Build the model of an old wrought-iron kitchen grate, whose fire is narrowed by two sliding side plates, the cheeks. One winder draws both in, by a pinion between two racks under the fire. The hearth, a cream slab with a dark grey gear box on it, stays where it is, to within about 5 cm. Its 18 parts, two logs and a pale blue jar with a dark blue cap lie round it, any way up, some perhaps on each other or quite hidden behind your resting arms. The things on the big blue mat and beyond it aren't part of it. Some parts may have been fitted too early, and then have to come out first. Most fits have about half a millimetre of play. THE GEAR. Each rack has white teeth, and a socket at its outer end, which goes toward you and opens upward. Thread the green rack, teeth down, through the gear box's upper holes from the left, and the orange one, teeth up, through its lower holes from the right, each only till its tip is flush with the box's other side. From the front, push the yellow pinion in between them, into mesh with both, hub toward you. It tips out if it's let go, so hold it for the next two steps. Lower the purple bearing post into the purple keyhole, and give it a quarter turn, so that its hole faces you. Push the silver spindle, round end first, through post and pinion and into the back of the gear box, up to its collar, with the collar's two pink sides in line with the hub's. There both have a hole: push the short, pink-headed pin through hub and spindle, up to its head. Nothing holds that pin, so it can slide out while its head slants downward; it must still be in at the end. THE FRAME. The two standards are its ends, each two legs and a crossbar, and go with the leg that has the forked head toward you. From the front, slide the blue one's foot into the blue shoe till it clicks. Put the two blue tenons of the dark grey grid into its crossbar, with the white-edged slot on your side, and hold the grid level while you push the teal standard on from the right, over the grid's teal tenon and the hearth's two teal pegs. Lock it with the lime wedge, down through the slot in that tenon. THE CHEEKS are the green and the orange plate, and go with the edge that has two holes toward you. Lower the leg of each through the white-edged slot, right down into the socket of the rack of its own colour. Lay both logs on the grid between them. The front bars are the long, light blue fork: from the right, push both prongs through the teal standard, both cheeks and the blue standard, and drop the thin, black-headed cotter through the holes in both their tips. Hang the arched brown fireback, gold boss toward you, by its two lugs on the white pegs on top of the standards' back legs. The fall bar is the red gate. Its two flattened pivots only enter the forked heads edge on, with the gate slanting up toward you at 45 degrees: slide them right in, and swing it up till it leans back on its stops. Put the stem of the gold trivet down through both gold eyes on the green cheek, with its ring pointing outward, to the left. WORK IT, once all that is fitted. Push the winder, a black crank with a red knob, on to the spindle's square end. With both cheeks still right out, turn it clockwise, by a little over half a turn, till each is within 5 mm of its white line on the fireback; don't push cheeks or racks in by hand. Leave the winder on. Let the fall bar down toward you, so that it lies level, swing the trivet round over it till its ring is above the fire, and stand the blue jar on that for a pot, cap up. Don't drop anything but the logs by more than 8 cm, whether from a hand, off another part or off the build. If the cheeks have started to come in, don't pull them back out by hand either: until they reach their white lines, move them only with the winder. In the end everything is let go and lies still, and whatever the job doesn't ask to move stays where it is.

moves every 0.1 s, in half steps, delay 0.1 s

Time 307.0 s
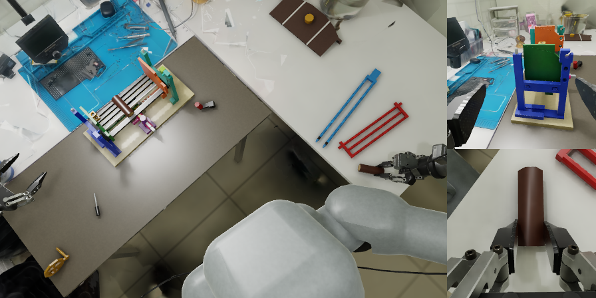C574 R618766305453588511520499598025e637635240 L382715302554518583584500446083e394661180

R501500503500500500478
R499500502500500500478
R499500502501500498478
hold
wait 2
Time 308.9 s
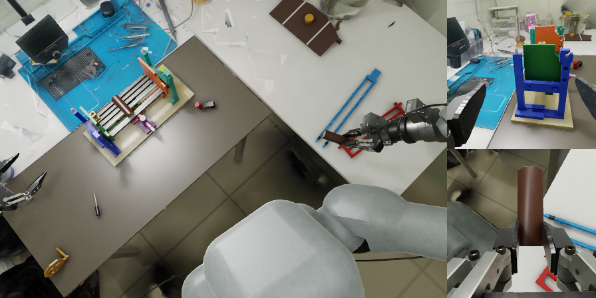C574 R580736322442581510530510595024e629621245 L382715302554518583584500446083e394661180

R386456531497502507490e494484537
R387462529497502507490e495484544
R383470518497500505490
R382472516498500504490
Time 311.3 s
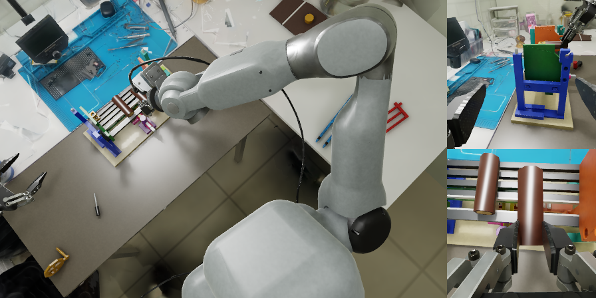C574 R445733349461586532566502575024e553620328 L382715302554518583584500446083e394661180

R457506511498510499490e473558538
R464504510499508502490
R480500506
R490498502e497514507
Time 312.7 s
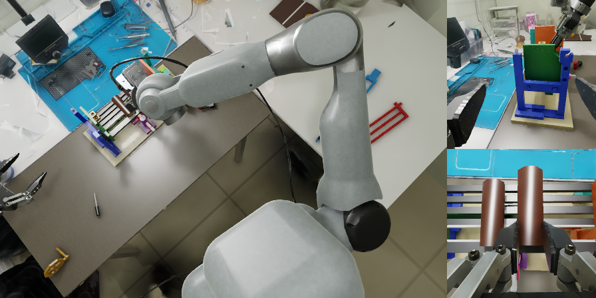C574 R437736353465587536570500571024e548635338 L382715302554518583584500446083e394661180

R497512492
R498510499e508540521
R499512497e511552525
R498516495
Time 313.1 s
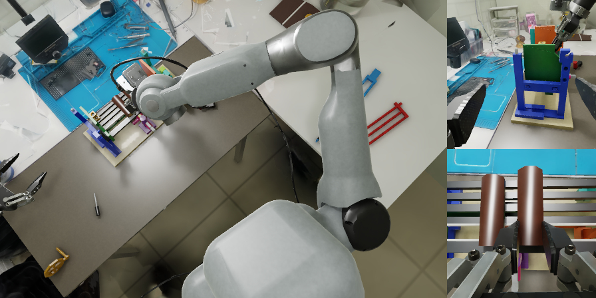C574 R437738352465587534570500571024e549641341 L382715302554518583584500446083e394661180

R498508495
R500504500
R500504500e508538515
Re511546518
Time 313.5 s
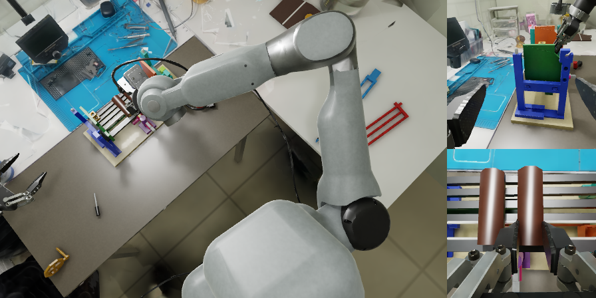C574 R437740352465587534570501571024e550645343 L382715302554518583584500446083e394661180

R499508493
R498504495
hold
Re504516506
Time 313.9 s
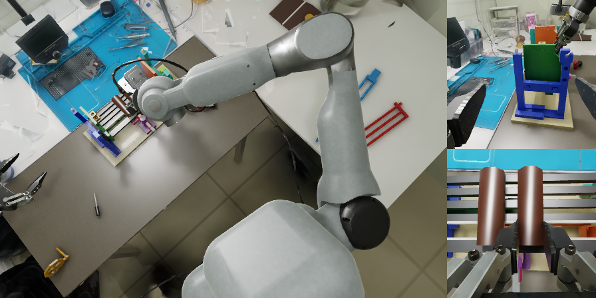C574 R437740352465587533570501571024e551651345 L382715302554518583584500446083e394661180

Re504516506
hold
hold
hold
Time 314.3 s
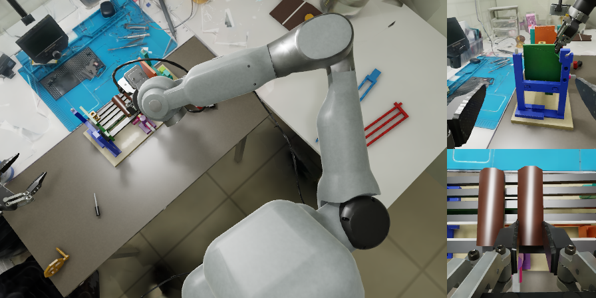C574 R437740352465587534570501571024e551652346 L382715302554518583584500446083e394661180

hold
hold
R500502500500498500514
R500502500500500500508
R500502500500500500506
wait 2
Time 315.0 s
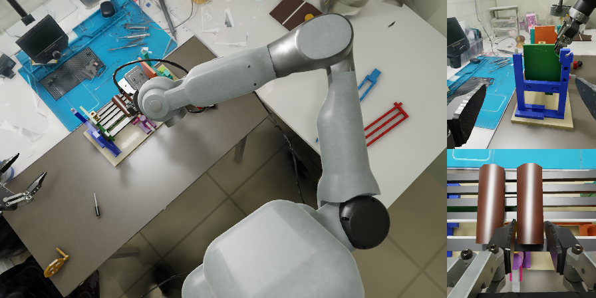C574 R437741351465587533570501571031e551653346 L382715302554518583584500446083e394661180

hold
R503492499
R507484494499502502500
R515468492
R518454486e524506505
R517448483e523510507
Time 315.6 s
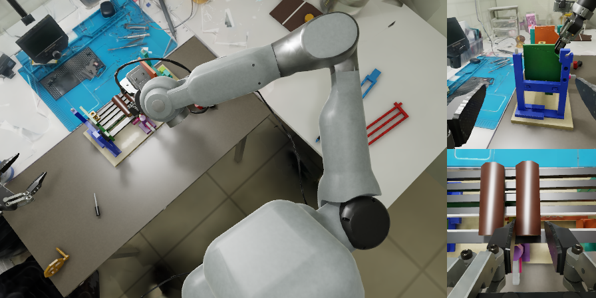C574 R439737350465587533571501571031e553652346 L382715302554518583584500446083e394661180

R515454478
R509474486
R501486498
hold
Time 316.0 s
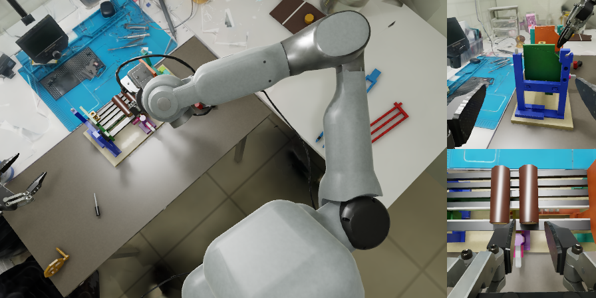C574 R441730347464587533570502571031e557652346 L382715302554518583584500446083e394661180

hold
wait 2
R521494497504492497539
R542492491506486496539
R565488479507478494528
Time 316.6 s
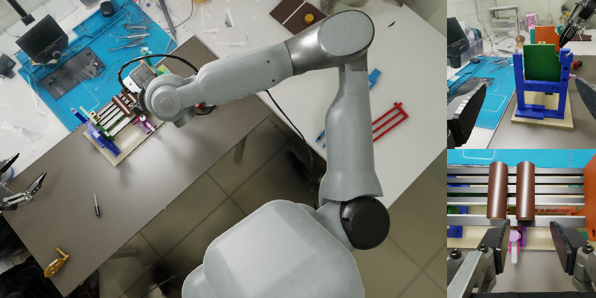C574 R444729347464587533568500573051e561651346 L382715302554518583584500446083e394661180

R582488470508470493510
R602482466510464493500e617496486
R615480461511460492500
R624482461511460492500
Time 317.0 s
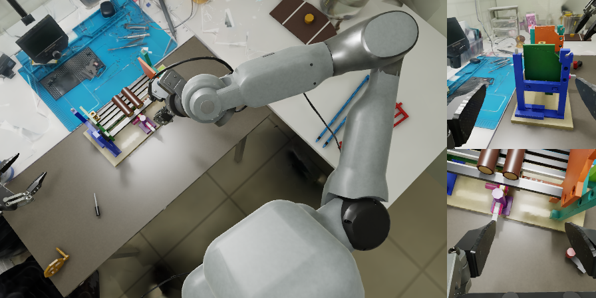C574 R462725342461587530549492587070e580648343 L382715302554518583584500446083e394661180

R625484463510460493500
R631496479510466493500
R649504497511470492500e632378330
R659518508507474494500e641448340
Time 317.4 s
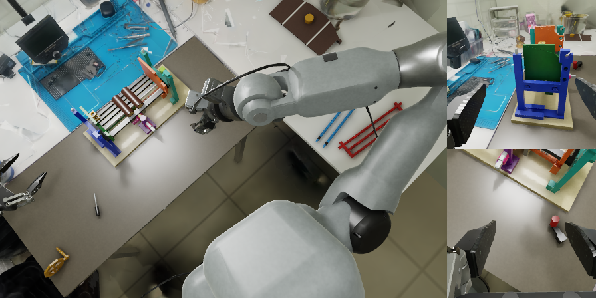C574 R485723336457587525523484596070e607635326 L382715302554518583584500446083e394661180

R658524516504478497500e643514359
R646536522497486501500e630560382
R631540528494490504500
R622546537493494506500
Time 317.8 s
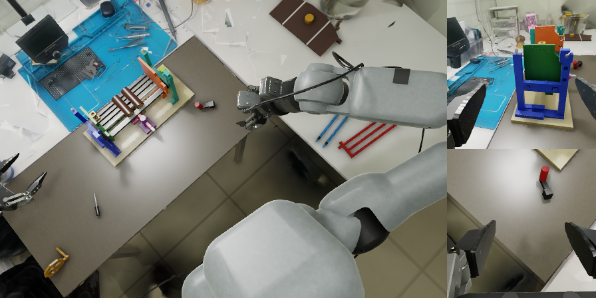C574 R514728340454587519506481598070e630633300 L382715302554518583584500446083e394661180

R619546553493500506500e499446422
R621552557494502504500e482442454
R625560558494502499500
R622556555492500498500
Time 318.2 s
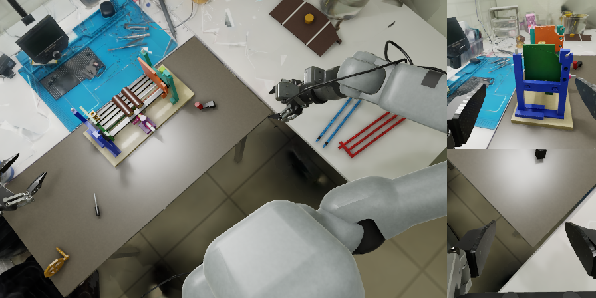C574 R536737349449585514502485599070e634629287 L382715302554518583584500446083e394661180

R622550561495496497500
R623546562496490494500
R626544561498488490500e489504539
R627534564501484489500e484504543
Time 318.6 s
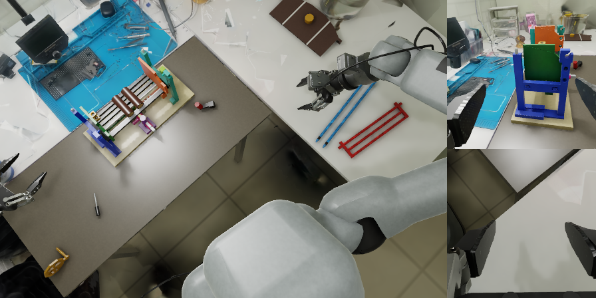C574 R559747359450586507495488599070e633631290 L382715302554518583584500446083e394661180

R631532559500478485500
R632522562503472479500
R627510564506466478500
R624500565509460476500
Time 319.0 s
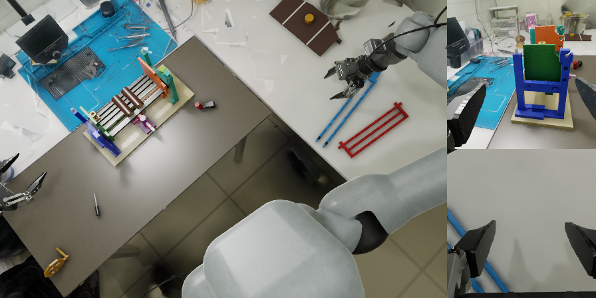C574 R584752370460591498473490596070e632635299 L382715302554518583584500446083e394661180

R623494562509456471500e488520541
R609488555508460473500e486514535
R599490548507462475500
R583494539507468479500
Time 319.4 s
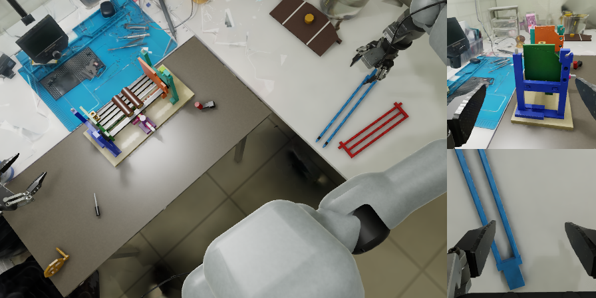C574 R608751380479598494442493581070e631640306 L382715302554518583584500446083e394661180

R572494536507472481500
R554496525504478486500
R542496519502484490500
R535498514502488490500
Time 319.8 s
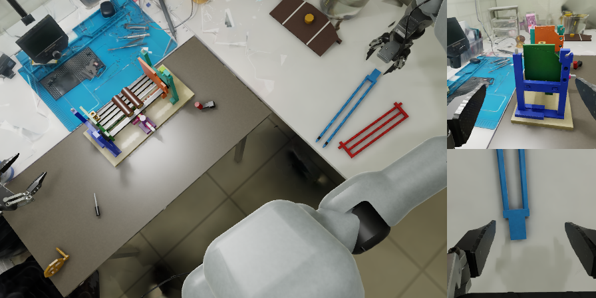C574 R621750387492600495427498568070e630643309 L382715302554518583584500446083e394661180

R530498512502490492500
R515500505502494496500e519532493
R502498505
R501496503
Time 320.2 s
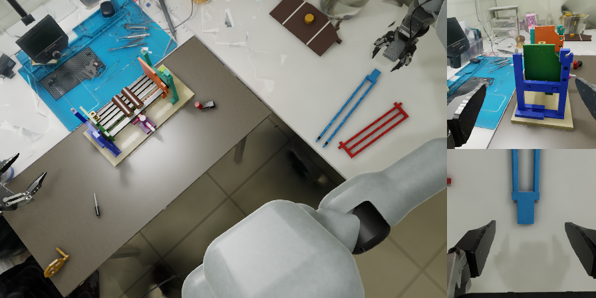C574 R625750389497600496423500563070e632647309 L382715302554518583584500446083e394661180

R504502497
hold
hold
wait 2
R502520496499500502486
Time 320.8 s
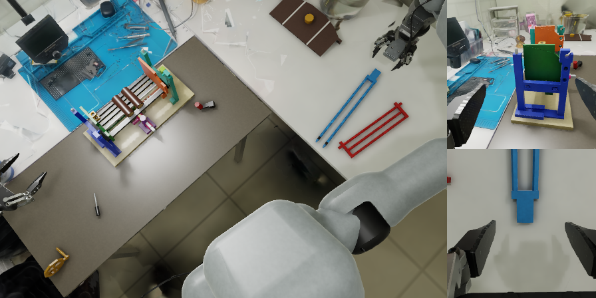C574 R625749389497600496423500563070e633647309 L382715302554518583584500446083e394661180

R501538494498500504486
R502550492499500502491
R502550496
R498544495
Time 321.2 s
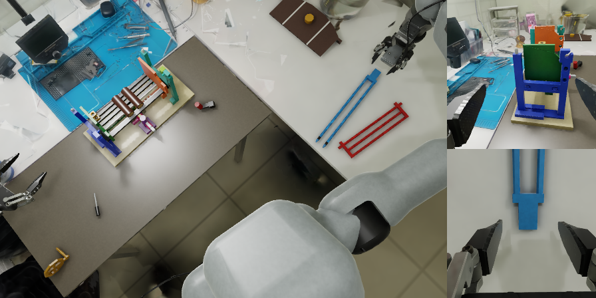C574 R626757388496600496423499563057e634651309 L382715302554518583584500446083e394661180

R496540494
R497530496
R497526496
R499520497
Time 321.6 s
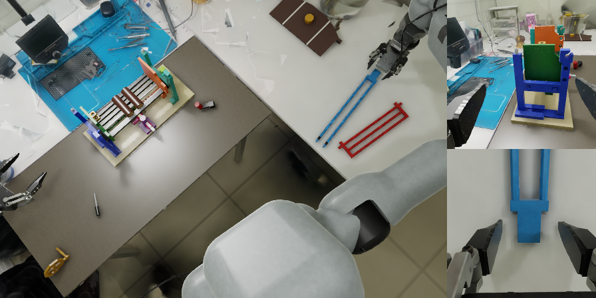C574 R625764387496600496423499563057e635655310 L382715302554518583584500446083e394661180

R499516497
R501508498
R501504498
hold
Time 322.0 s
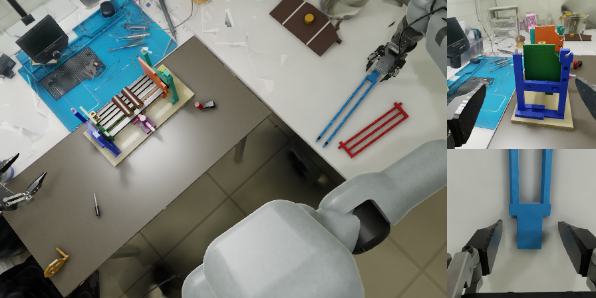C574 R625767387496600496423499563057e635656310 L382715302554518583584500446083e394661180

hold
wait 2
R500500500500500500460
R500500500500500500460
R500500500500500500460
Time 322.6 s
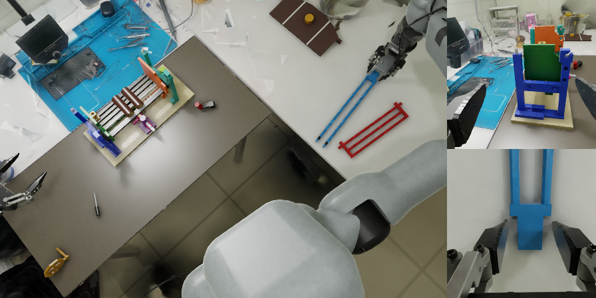C574 R625767387496600496423499563037e635656310 L382715302554518583584500446083e394661180

R500500500500500500473
R500500500500500500478
R500500500500500500478
R500500500500500500478
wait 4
R500478500
R500458500500504500490
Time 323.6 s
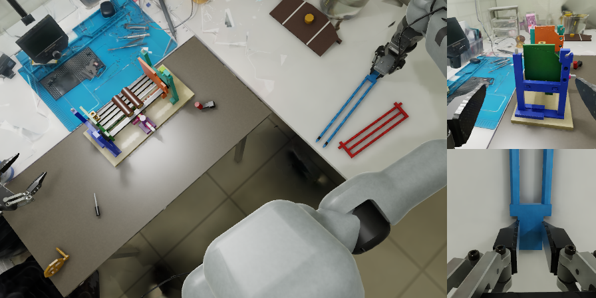C574 R625766387495600496423499563024e635655310 L382715302554518583584500446083e394661180

R472446513507502508490
R443448522517500517490
R415458527523500526490
R402468530528502531490
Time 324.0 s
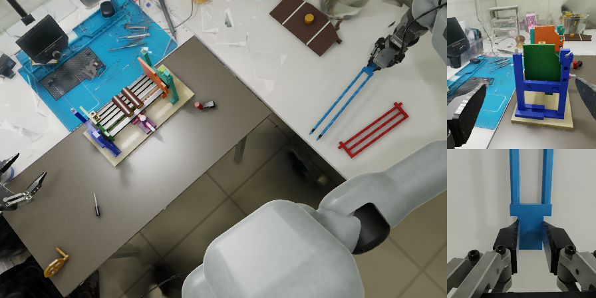C574 R617757390487599504424487564024e635649307 L382715302554518583584500446083e394661180

R393474530528502531490
R392474529528500531490
R389474530529500533490
R392476527529500533490
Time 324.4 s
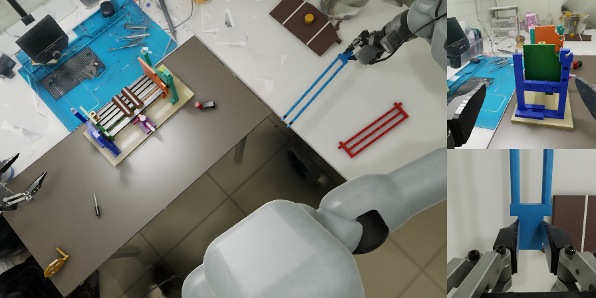C574 R595751398465590526432456559024e637647301 L382715302554518583584500446084e394661180

R392474527529500531490
R391474526529500531490
R386476526527500532490
R389478525527500532490
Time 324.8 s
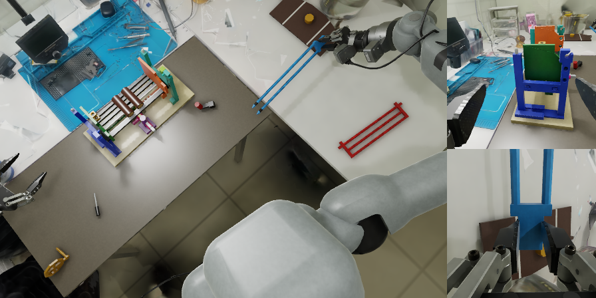C574 R574746406446571545446430547024e639650298 L382715302554518583584500446084e394661180

R390476528529500533490
R391476526529500533490
R391476526527500532490
R390476528527500532490
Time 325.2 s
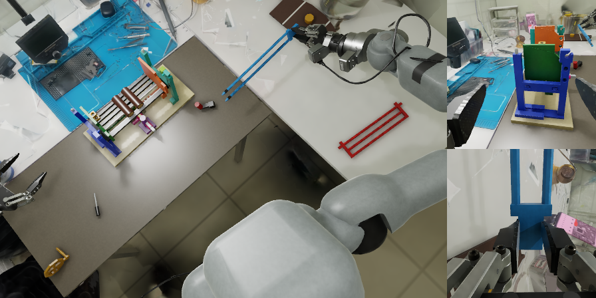C574 R552741413433545558466411529024e640659302 L382715302554518583584500446083e394661180

R397476527526500530490
R407478525524500529490
R426478527521502525490
R436482523518502522490
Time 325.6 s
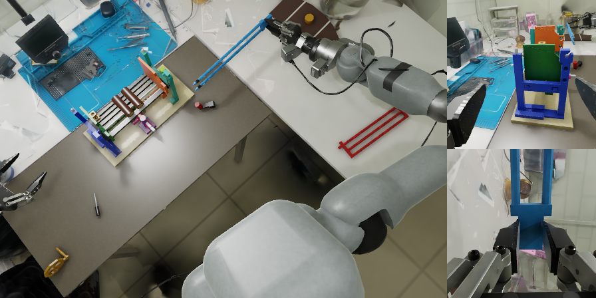C574 R531737418426518565486402512024e637675310 L382715302554518583584500446083e394661180

R452480522515502516490
R463484518512502512490
R474482519511502510490
R474488512507500508490
